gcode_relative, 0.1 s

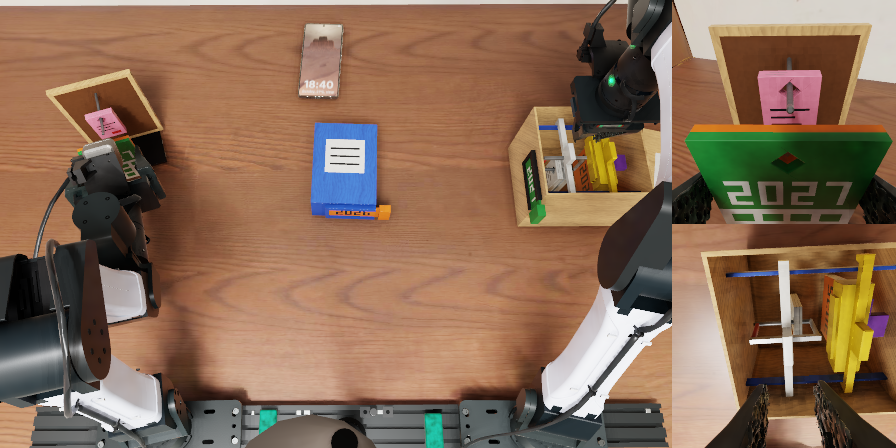R 387 -332 187, 1 0 -100, 1 -100 0, 25. L 374 353 126, 92 30 -23, 31 -95 -1, 74. Camera 3 20 883, 34 0 -94, 0 -100 0

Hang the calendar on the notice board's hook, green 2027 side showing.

T1 G91 G1 X0.0 Y0.0 Z0.0 A0.0 B0.0 C0.0 S24.8
T2 G91 G1 X-0.4 Y0.5 Z-0.4 A0.0 B0.0 C0.0 S32.7
